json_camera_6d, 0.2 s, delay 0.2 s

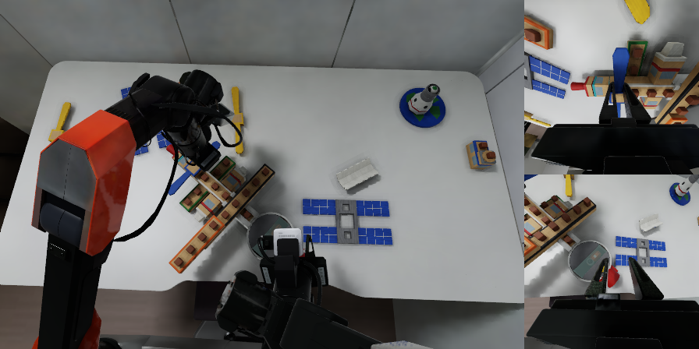R 66 124 557, 17 -49 85, 97 -8 -24, 32. L -137 -32 671, 2 29 96, 75 62 -20, 13. Camera 690, 0 -32 -95
{"right": {"position": [0.066, 0.124, 0.557], "rotation": [-0.184, -0.869, -0.460, 0.968, -0.078, -0.240], "gripper": 0.032}, "left": {"position": [-0.137, -0.032, 0.671], "rotation": [0.656, -0.725, 0.209, 0.754, 0.624, -0.204], "gripper": 0.013}}

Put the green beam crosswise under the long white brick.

{"right": {"position": [0.066, 0.124, 0.557], "rotation": [-0.185, -0.869, -0.459, 0.967, -0.078, -0.241], "gripper": 0.033}, "left": {"position": [-0.136, -0.032, 0.672], "rotation": [0.657, -0.718, 0.231, 0.754, 0.624, -0.204], "gripper": 0.000}}
